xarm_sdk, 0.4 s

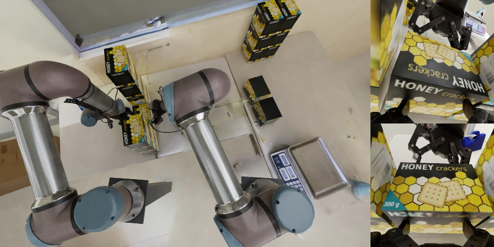R 467 264 98, -10 64 -76, 98 19 3, 88. L 440 366 96, -15 -73 -66, -90 -17 39, 88. Camera 83 1 1175, 29 4 -96, -1 -100 -4
right.set_servo_cartesian([466.8, 263.7, 97.8, 177.8, -40.3, 102.7])
right.set_gripper_position(850)
left.set_servo_cartesian([439.9, 366.2, 96.5, 149.2, -39.6, -58.7])
left.set_gripper_position(850)

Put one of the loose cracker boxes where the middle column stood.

right.set_servo_cartesian([465.5, 270.1, 85.9, 177.4, -40.6, 103.5])
left.set_servo_cartesian([441.9, 362.5, 84.5, 148.6, -40.5, -58.3])
